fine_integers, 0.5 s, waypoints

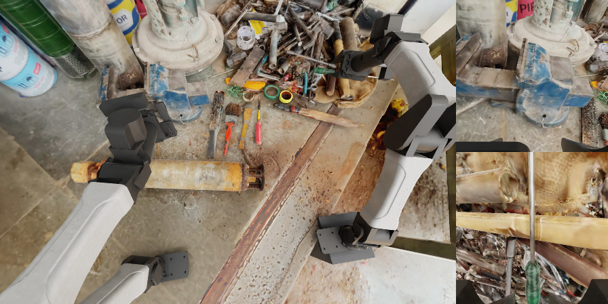R 587 -404 108, 51 -8 -86, -82 25 -51, 42. L 404 238 168, 90 0 -43, 5 -99 10, 74. Camera 98 70 663, 35 -5 -94, -14 -99 0
58712,-40448,10790,-16385,21648,-5369,4212,40410,23799,16773,26014,1456,16455,7400

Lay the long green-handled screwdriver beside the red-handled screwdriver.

59810,-41051,8356,-16511,21592,-5416,4163,40398,23804,16769,26014,1458,16454,7364
